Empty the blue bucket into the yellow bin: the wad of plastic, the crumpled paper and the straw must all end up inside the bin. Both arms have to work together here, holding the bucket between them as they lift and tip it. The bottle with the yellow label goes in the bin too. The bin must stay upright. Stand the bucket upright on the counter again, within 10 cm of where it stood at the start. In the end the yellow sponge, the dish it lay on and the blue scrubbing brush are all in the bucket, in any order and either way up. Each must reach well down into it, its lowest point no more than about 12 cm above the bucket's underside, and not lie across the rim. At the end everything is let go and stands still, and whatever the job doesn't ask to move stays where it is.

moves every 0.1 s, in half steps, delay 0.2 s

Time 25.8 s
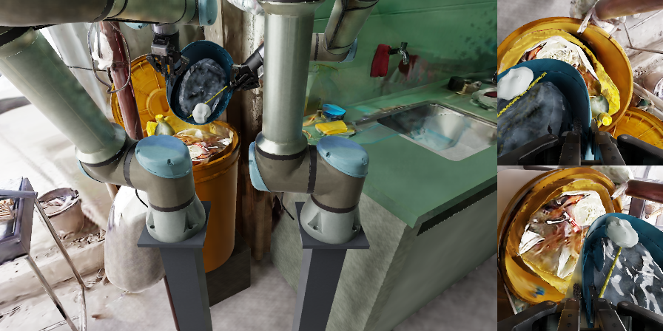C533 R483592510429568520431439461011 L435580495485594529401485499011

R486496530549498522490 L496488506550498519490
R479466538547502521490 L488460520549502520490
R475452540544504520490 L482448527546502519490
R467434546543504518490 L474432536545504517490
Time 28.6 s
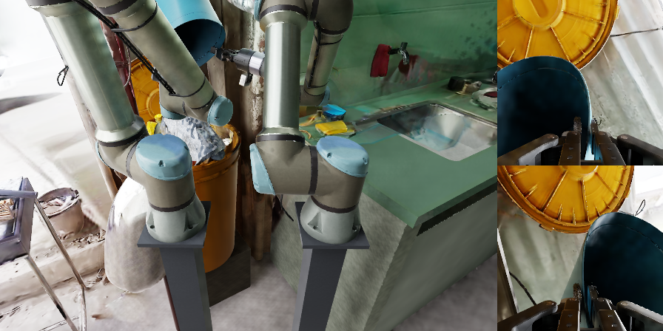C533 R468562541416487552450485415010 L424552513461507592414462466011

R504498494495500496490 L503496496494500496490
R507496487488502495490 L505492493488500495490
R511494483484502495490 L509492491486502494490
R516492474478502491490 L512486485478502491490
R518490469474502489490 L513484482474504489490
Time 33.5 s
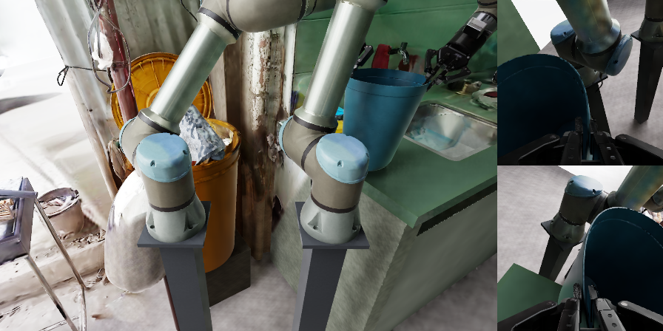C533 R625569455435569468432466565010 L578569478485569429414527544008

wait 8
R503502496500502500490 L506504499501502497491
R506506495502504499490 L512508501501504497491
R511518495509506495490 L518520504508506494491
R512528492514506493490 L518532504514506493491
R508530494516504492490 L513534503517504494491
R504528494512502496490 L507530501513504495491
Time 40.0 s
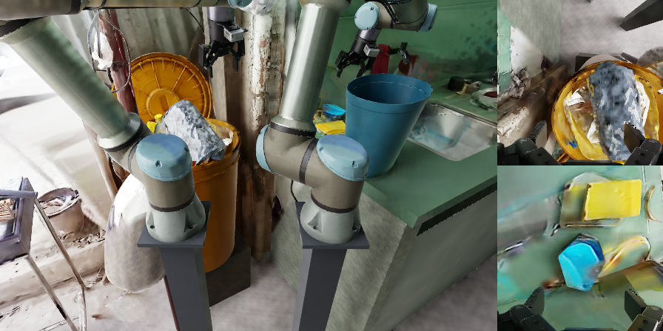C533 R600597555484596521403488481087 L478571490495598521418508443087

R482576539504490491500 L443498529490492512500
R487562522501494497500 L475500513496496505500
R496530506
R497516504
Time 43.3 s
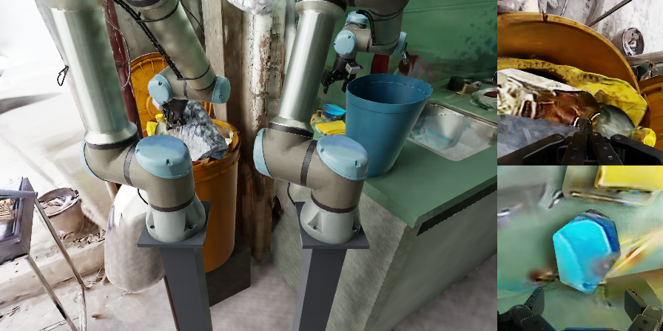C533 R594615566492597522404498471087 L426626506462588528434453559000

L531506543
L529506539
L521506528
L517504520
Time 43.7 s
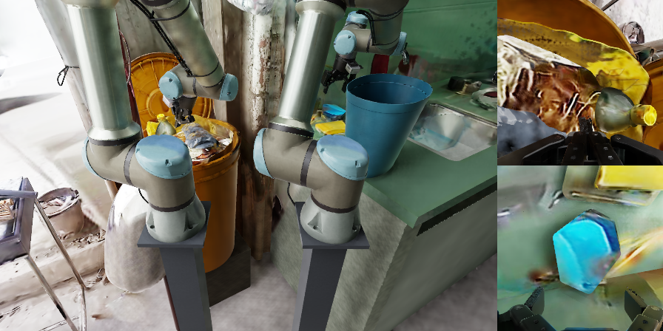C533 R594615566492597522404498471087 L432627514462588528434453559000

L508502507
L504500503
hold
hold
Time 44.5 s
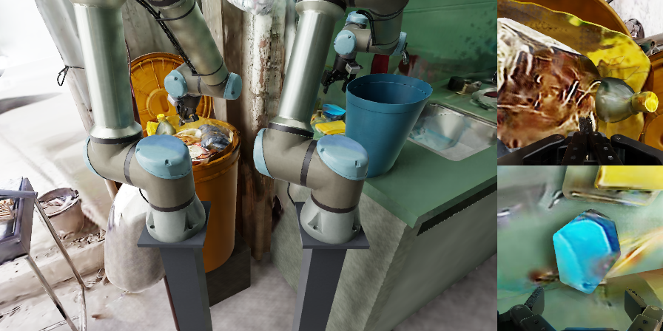C533 R594615566492597522404498471087 L434628517462588528434453559000

L542418476502504490500
L577402474505512475523
L600404476508516462512
L629420484511522452529
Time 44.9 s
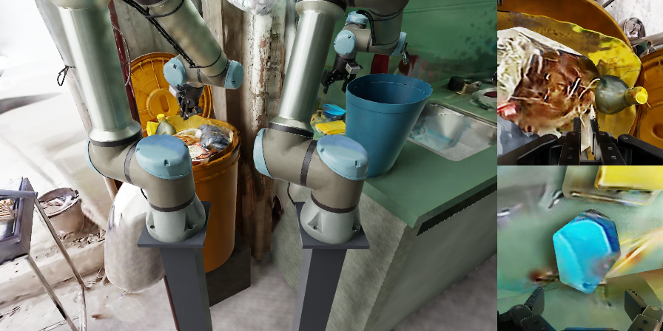C533 R594615566492597522404498471087 L440617514466590529433456560013

L638436488512524449520
R499508503 L648456496513526446537
R498516505 L649464498511526447527
R494536510 L653474500509526448517
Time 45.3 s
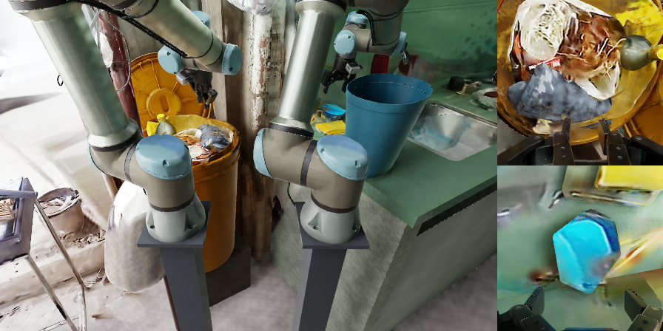C533 R594615566492597522404498471087 L462603511497593537431471566039

R493550513501500497500 L651478501510524450505
R493560513 L651480501509522452500
R495560512 L650480499508520455500
R496546509 L638478497507518465500
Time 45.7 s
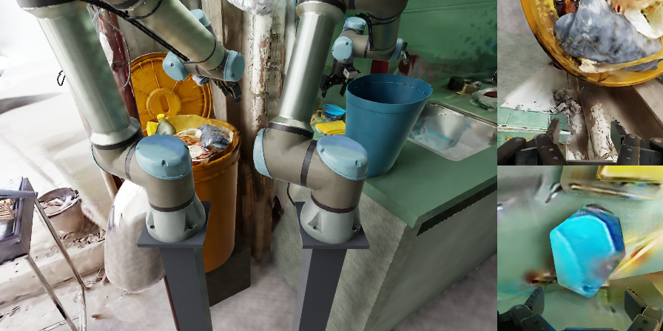C533 R593622568492597522404499471087 L490598511533585541436488576061

R496536506 L624476497505514470500
R498520501 L589478497503510480500
R500516500 L561482500503506487500
R499508498 L527490500502502495500
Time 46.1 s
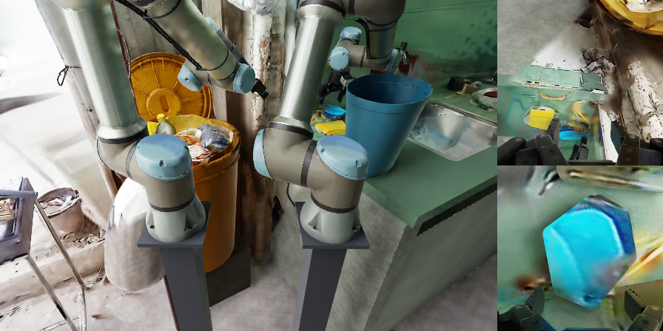C533 R593629570493597522404500471087 L514594511555573540442498582061

R499506498 L513496500
hold
hold
hold
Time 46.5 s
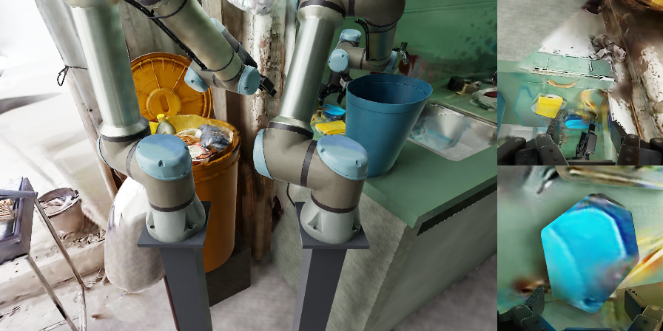C533 R593631570493597522404500471087 L519592511559571540444500583061

hold
R500504500
R499508503
R498520505
R496528506
R499528507
R499526507
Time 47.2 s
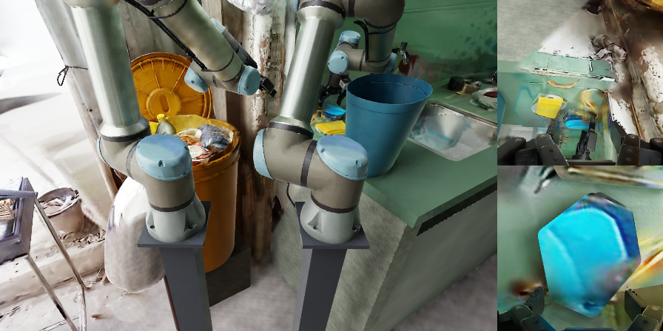C533 R592633570493597522404499471087 L519592511559571540444500583061

R500518504
R500510504
R499502503502498499460
R499502503502498499460
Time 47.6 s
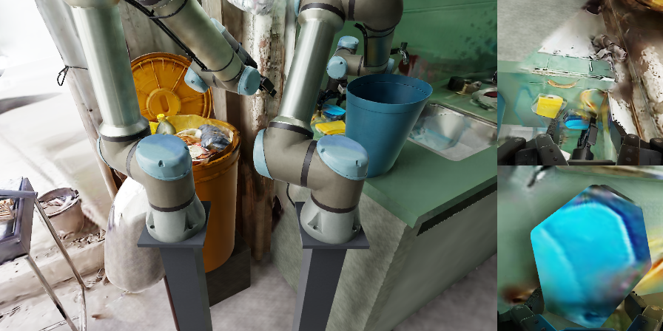C533 R592637571493597522404499471087 L519593511559571540444500583061

R501500502500500500460
R499502498498500501460
R499502498498500501460
R499502498500500500460
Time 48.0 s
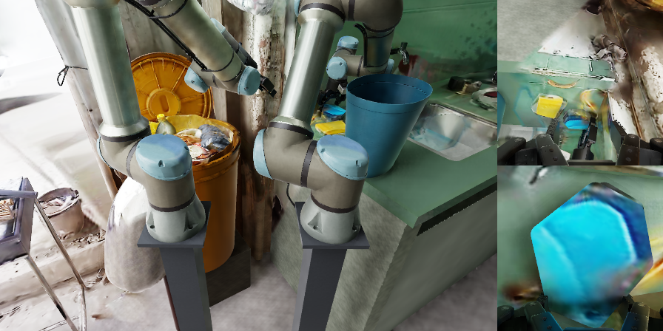C533 R592637572493597523404500471071 L519593511559571540444500583061

hold
hold
hold
hold
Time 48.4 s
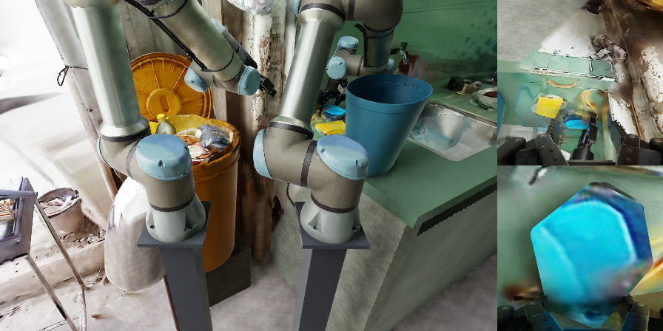C533 R592637572493597523404500471071 L519593511559571540444500583061

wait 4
R501496497
R501490497
R502464495
R505442493
R511402481498500501490
R514380470
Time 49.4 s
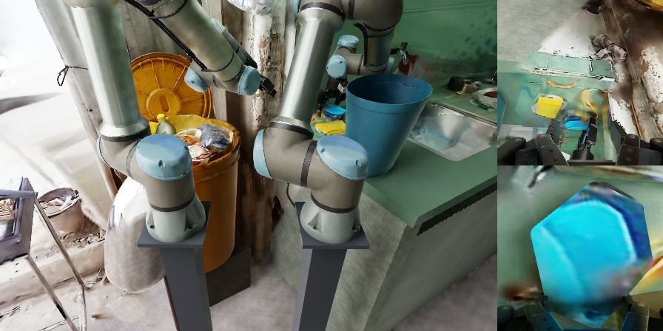C533 R592635571493597522404499471071 L519593511559571540444500583061

R520358451494500501490
R520358438493500499490
R523358426490500498490
R522362419491500500490
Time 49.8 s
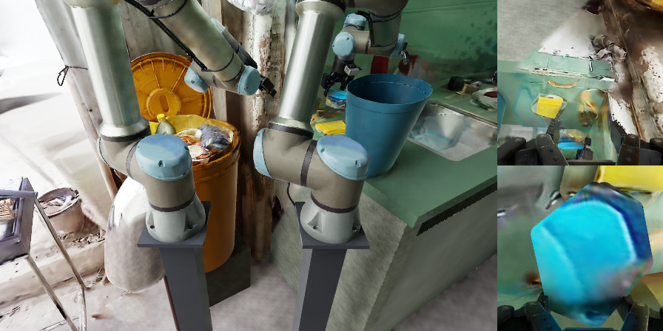C533 R594614564492598519404498470071 L519593511559571540444500583061

R523364414491502500490
R521368409491502500490
R519370405491502500490
R517374401491500500490
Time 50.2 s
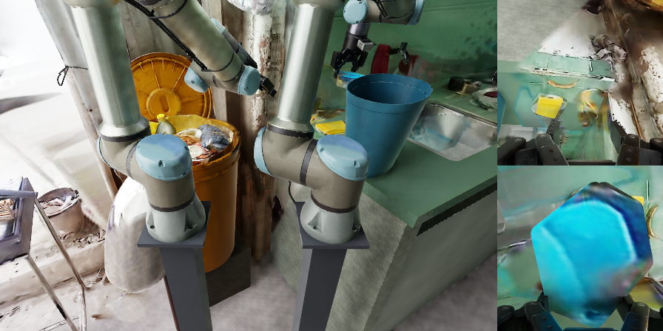C533 R597590549492599513404496471071 L519593511559571540444500583061

R518380394491500500490
R516384391491500500490
R516392382492502502490
R516400377492502502490
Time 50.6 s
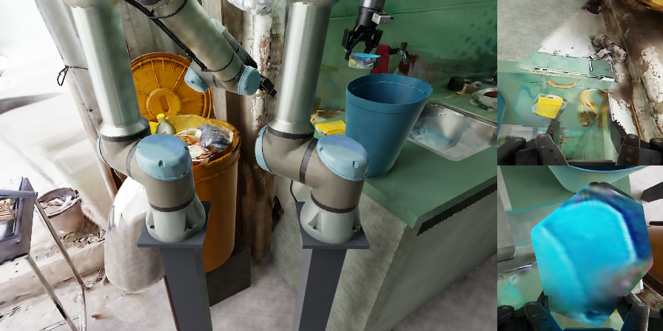C533 R600569531491599507404494471071 L519593511559571540444500583061

R515422362493502504490
R514438356494502505490
R511484351497502508490
R508520354498502510490
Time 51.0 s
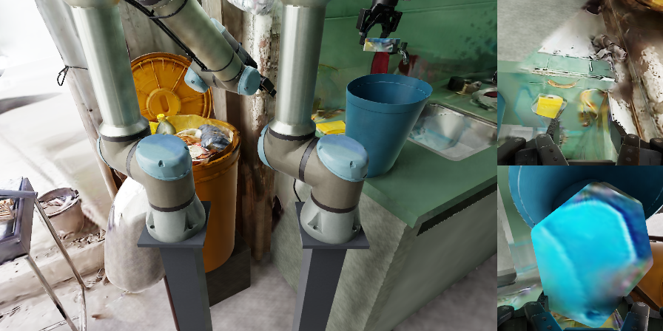C533 R603553508490599502404490473071 L519593511559571540444500583061

R507578382500502509490
R506606407500502509490
R505638453
R502646479
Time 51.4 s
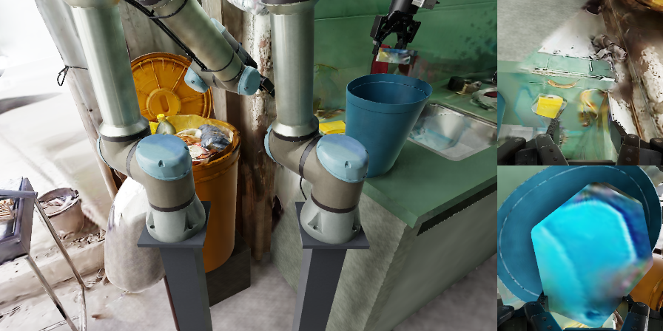C533 R604559484484599501405485474071 L519593511559571540444500583061

R500654500
R499654498
R499654498
R500654500
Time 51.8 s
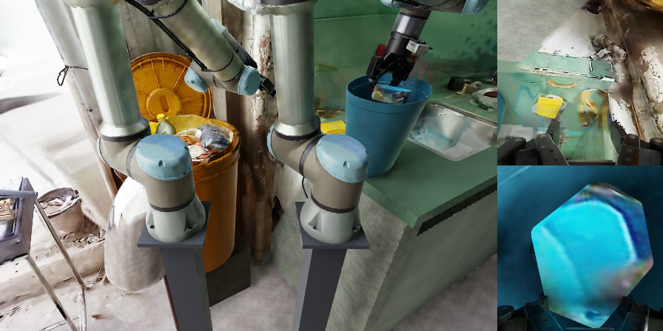C533 R605586480482598501405483474071 L519593511559571540444500583061

R500642500
R500628500
R500600500
R500582500
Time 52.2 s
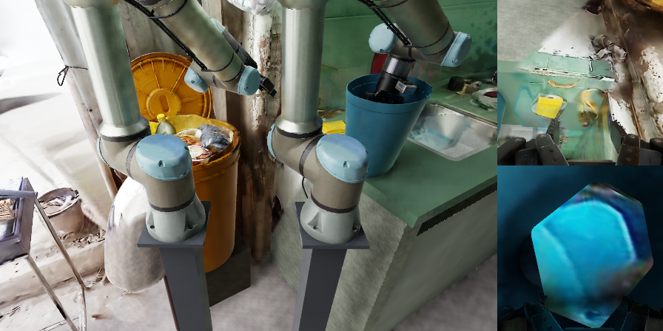C533 R605613479482598501405483474071 L519593511559571540444500583061

R500556500
R500546500
R503528501
R500520500
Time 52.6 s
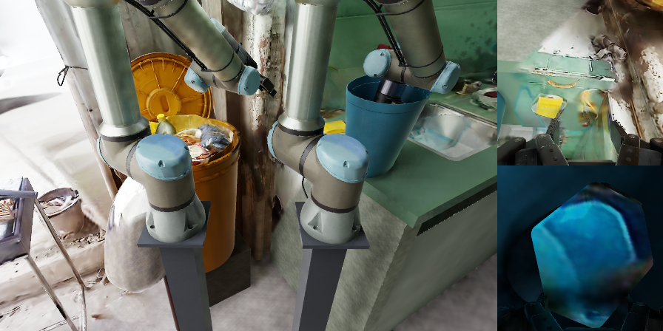C533 R605627479482598501405483474071 L519593511559571540444500583061

R500508500
hold
hold
hold
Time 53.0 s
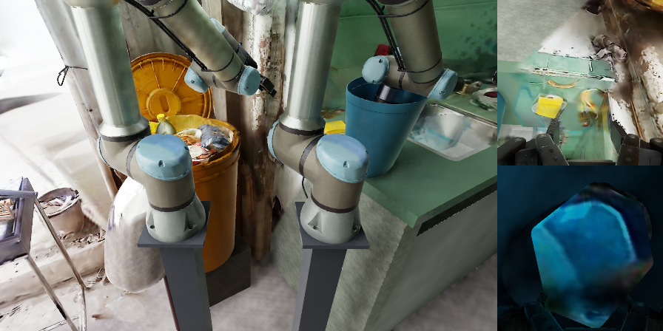C533 R605631479482598501405483474071 L519593511559571540444500583061

hold
R503498501500500500516
R503498501500500500516
R503498501500500500516
R500500500500500500510
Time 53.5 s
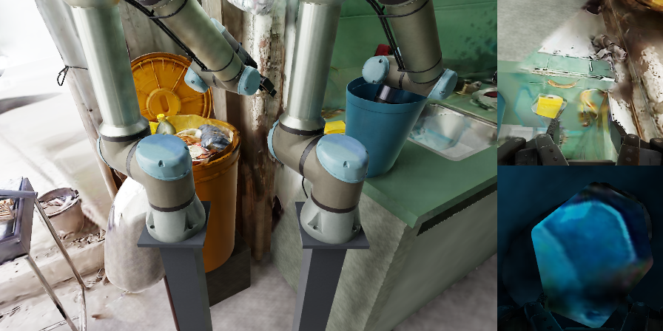C533 R605631479482598501405483474074 L519593511559571540444500583061

hold
hold
hold
hold
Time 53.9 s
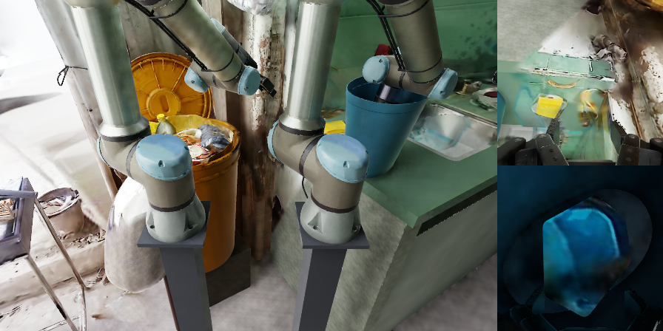C533 R605631480482598501405483474087 L519593511559571540444500583061

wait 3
R500494500
R500488500
R500472500
R500462500
R500434500
R501416502
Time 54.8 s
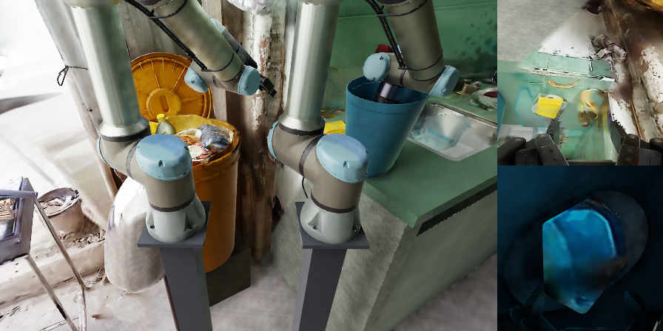C533 R605628479482598501405483474087 L519593511559571540444500583061

R503380501
R503364501
R500348500
R500350500
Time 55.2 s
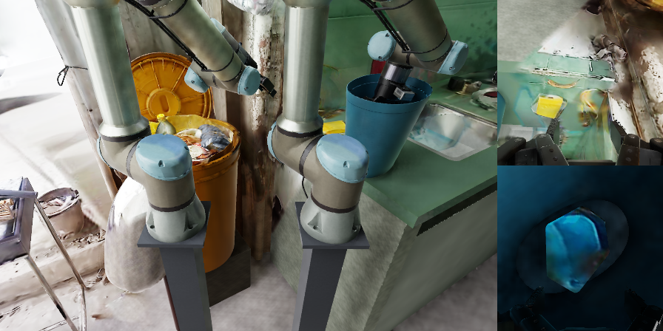C533 R605612479482598501405483474087 L519593511559571540444500583061

R500350500
R501350502
R501354515496504497500
R501356529493508495500
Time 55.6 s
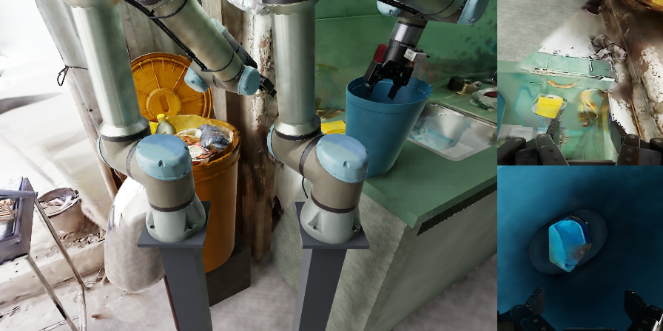C533 R605584479482598501405483474087 L519593511559571540444500583061

R501404576487518493500
R502446614485524492500
R500514637483528493500
R502546631484526495500
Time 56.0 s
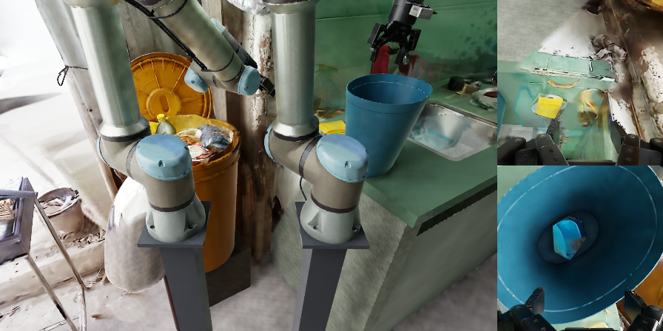C533 R605562488485599497403485482087 L519593511559571540444500583061

R498586618484524495500
R497596612482522496500
R492610598481518494500
R492614594479518495500
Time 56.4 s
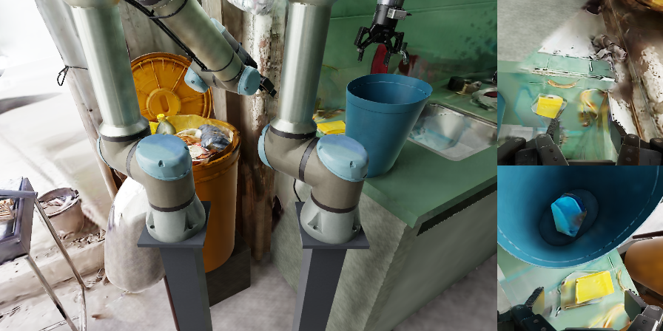C533 R605571511487599489401487499087 L519593511559571540444500583061

R487622585478516493500
R487624581478516493500
R486630573478512491500
R486632565476512492500
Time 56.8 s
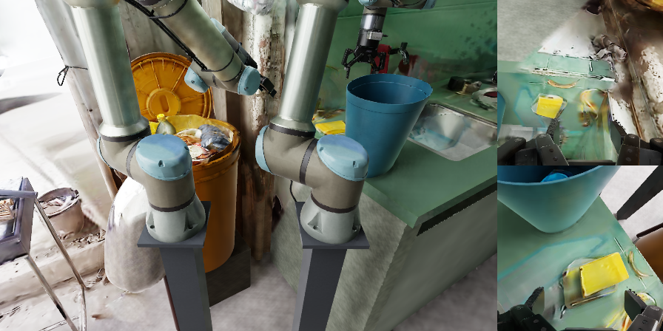C533 R604592527489597477401492512087 L519593511559571540444500583061

R486626548478510493500
R490618532484508495500
R494588514492504497500
R499564507
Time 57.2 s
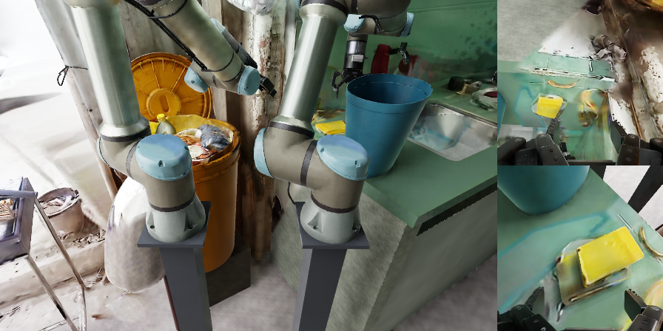C533 R601615538491593464402498520087 L519593511559571540444500583061

R500528500
R499514498
hold
hold
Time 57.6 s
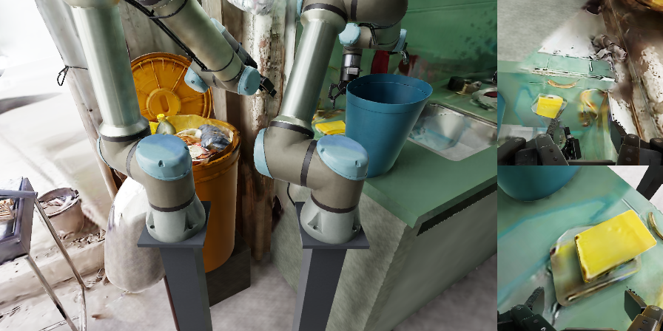C533 R601626539492592462402500521087 L519593511559571540444500583061

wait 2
R501510502
R503520501
R504542500
R505556497
R504558498
R502550499
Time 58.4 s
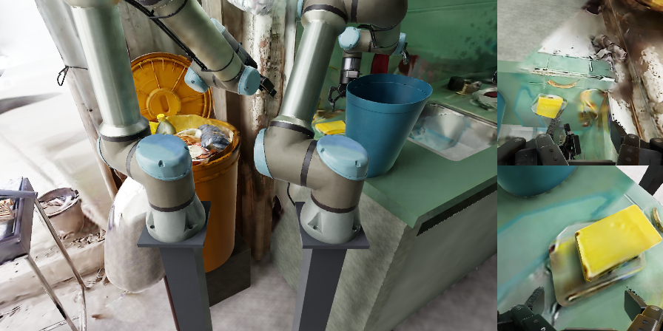C533 R601630539491592462402500521087 L519593511559571540444500583061

R500538500
R502530499
R496518493
R492512488
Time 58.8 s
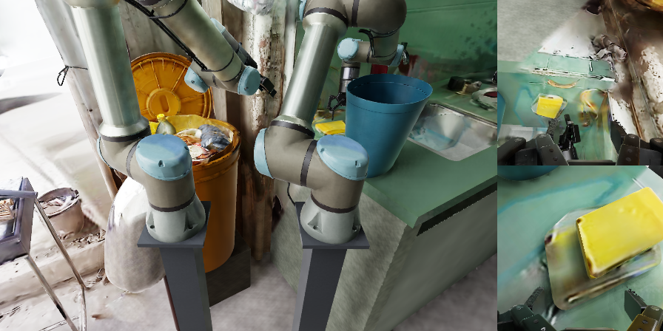C533 R602639539491592462402500521087 L519593511559571540444500583061

R488506481497502499500
R489498483
R490496476496500500500
R488496472492496502500
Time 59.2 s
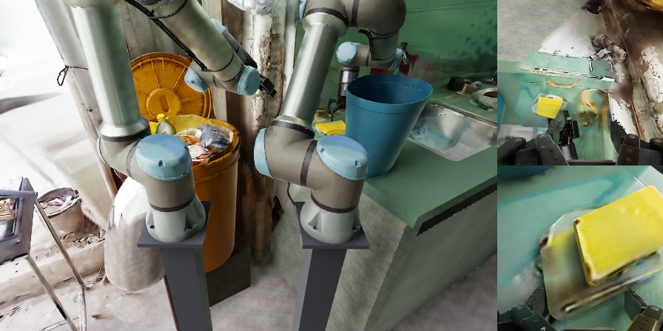C533 R601641537491592462402500522087 L519593511559571540444500583061

R483496459487494502500
R480496447484492504500
R473496438482490505500
R469496435481486503500
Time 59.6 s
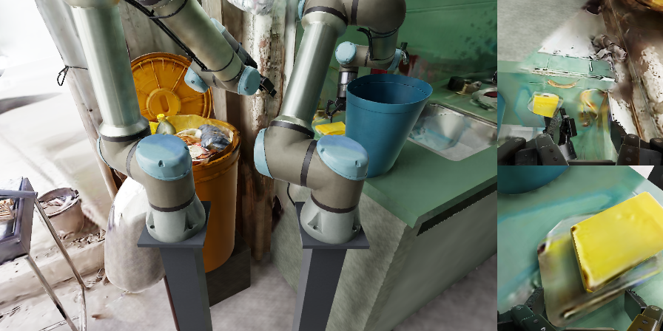C533 R598641531491590456402500520087 L519593511559571540444500583061

R464496435483484502500
R462496434483482502500
R459496438485482501500
R456494440485482501500
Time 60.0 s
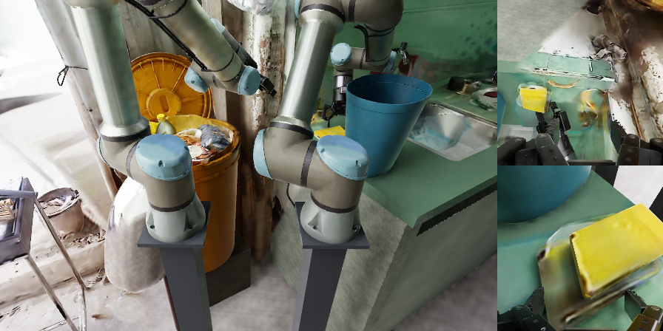C533 R593640519493584446401500512087 L519593511559571540444500583061

R455494447487482500500
R457496450489482501500
R462498461493484499500
R470498468496488500500
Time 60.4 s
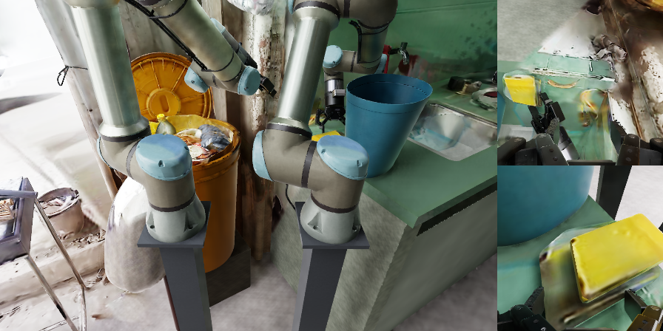C533 R585640509499579438400500501087 L519593511559571540444500583061

R480498483497492499500
R487498488
R495498498
hold
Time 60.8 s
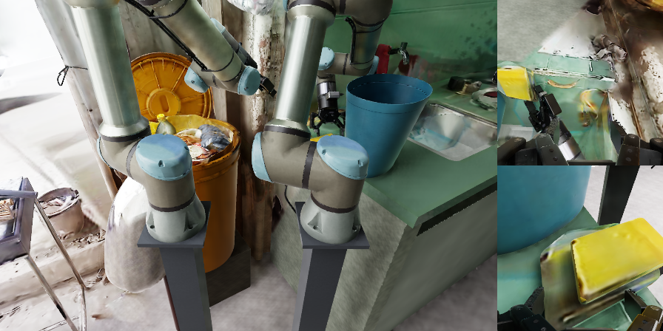C533 R580640503504577436400500494087 L519593511559571540444500583061

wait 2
R500492500
R501488502
R502470504
R503458505
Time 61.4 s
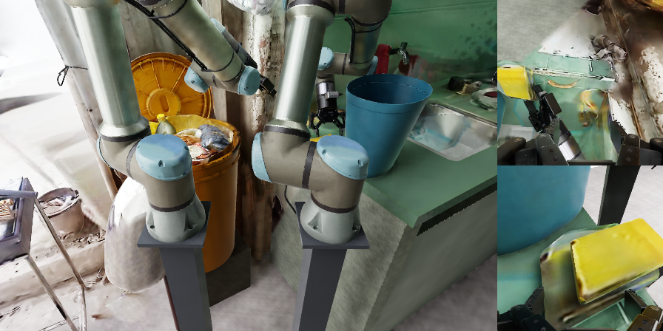C533 R580639503504577436400500494087 L519593511559571540444500583061

R514434511504506498500
R528420515506514495500
R571412520511524490500
R602418520512530489500
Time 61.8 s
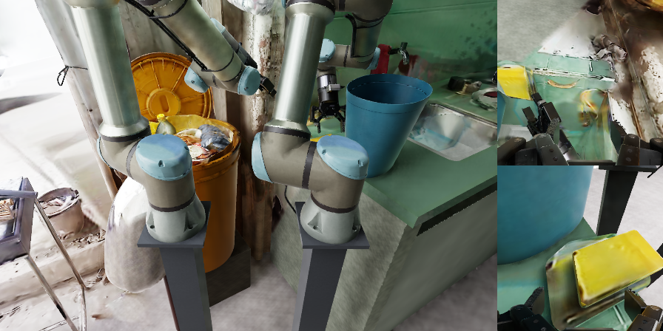C533 R581631504503577436400501495087 L519593511559571540444500583061

R632430511514534488500
R637438504512534489500
R640448489512532487500
R643452481512530487500
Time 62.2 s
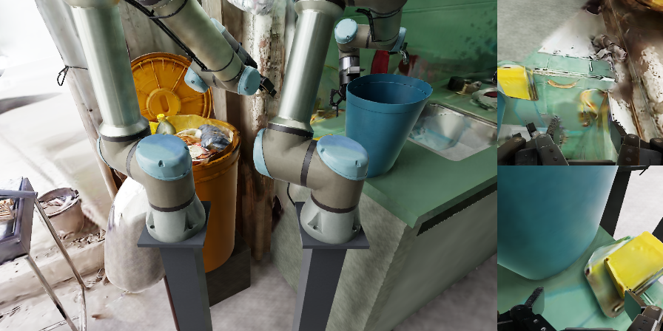C533 R599617507497582442401507514087 L519593511559571540444500583061

R639456465513530486500
R640456457515530486500
R634458442515530486500 L501502497503502501500
R631460435513530486500 L504506495507504501500
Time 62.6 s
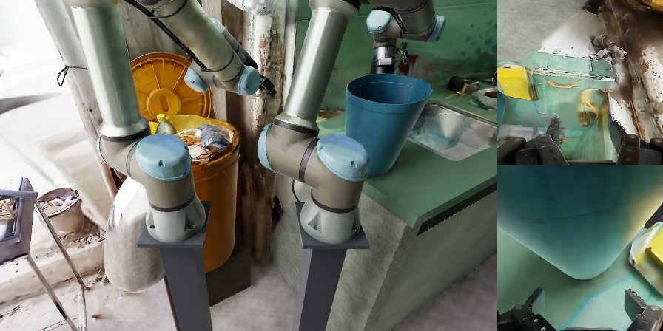C533 R624609503493586450407513534087 L519593511559571540444500583061

R625460425514530488500 L513520486521512502500
R619464417514528488500 L523534479534518505500
R613462409516526487500 L529542474539522507500
R606464401514526488500 L530542476539522507500
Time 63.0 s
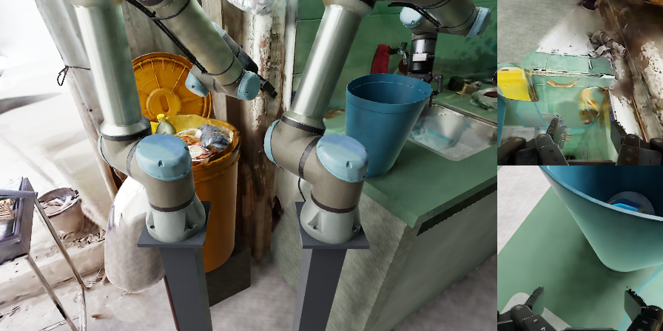C533 R648601491492591459416516552087 L521594510560568543447493585061

R600464393514524488500 L528538476537520506500
R595466388512524489500 L526538476539520505500
R588466383512522489500 L526536476536518504500
R585466380512522489500 L524538477536518504500
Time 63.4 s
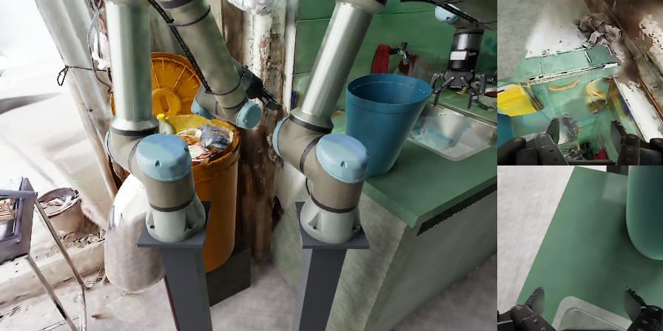C533 R667595473493595469427517566087 L526601505564559550460470586061

R576468376515520490500 L525536478534518505500
R572468373513520491500 L523536479534518505500
R566468370513520491500 L523534479532518506500
R565466368512518492500 L522532477532518506500
